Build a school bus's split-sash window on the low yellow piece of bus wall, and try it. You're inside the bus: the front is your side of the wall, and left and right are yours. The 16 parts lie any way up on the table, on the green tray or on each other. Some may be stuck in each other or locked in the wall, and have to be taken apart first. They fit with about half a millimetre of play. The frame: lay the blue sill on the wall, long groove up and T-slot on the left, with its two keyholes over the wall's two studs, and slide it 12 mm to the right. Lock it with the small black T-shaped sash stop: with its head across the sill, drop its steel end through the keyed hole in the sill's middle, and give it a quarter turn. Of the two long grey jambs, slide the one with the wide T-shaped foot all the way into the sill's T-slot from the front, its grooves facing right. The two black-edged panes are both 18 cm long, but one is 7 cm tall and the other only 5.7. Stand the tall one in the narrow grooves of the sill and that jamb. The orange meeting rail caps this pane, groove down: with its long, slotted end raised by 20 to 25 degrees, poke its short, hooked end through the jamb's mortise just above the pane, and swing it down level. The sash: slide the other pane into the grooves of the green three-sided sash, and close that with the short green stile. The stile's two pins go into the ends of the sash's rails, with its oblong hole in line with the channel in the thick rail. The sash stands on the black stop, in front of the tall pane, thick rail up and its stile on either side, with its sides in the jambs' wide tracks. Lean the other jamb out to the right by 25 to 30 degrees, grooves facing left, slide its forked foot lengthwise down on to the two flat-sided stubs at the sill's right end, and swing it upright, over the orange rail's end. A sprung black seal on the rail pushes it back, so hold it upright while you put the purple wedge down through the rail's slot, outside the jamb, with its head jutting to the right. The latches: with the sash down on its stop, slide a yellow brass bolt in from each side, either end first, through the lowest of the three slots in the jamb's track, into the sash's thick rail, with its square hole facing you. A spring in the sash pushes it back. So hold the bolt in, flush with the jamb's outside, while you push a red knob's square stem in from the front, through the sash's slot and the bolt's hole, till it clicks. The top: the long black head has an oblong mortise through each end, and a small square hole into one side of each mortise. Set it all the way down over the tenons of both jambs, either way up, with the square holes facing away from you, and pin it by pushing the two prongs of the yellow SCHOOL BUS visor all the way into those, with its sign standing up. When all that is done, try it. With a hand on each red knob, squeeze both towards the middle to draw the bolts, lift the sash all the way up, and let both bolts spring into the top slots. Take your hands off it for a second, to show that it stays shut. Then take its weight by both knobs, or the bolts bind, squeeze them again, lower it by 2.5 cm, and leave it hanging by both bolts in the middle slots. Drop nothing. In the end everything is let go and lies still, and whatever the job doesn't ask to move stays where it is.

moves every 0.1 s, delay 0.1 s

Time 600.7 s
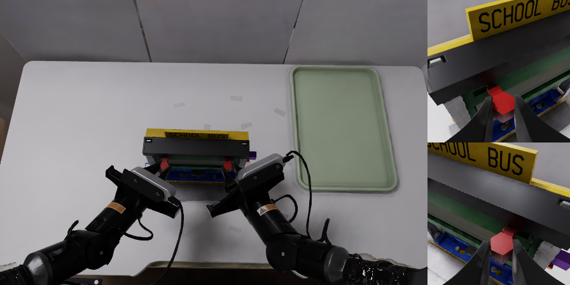C568 R512685309458545579588499547017 L478685310546545577586501448017

R497498499 L502497501
R496498499 L502497501
R497496499 L502495502
R497495500 L503493504
R496494500 L503493505
R496495500 L503493506
R496495500 L502493505
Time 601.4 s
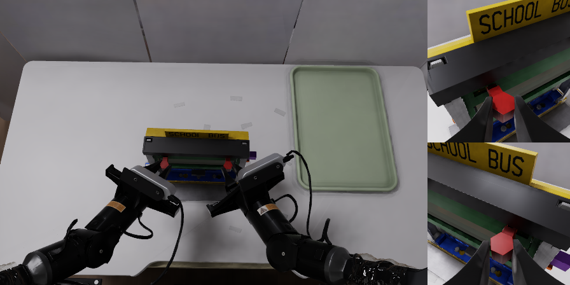C568 R512685309458545579588498547017 L478684311546545576585501448017

R496495500 L502493504
R496495499 L502493504
R496495499 L502494504
R496495499 L502494504
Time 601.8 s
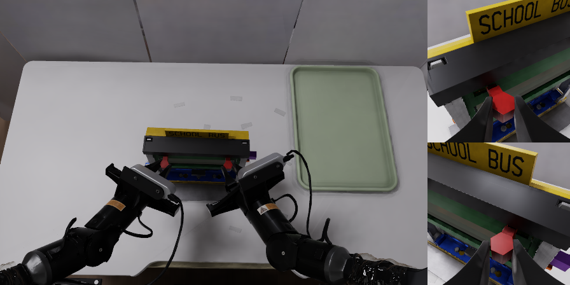C568 R512685309459545579588498547017 L478684311546546576585501448017

R496495499 L502494504
R496495499 L502494504
R496496499 L502494504
R496496499 L503494504
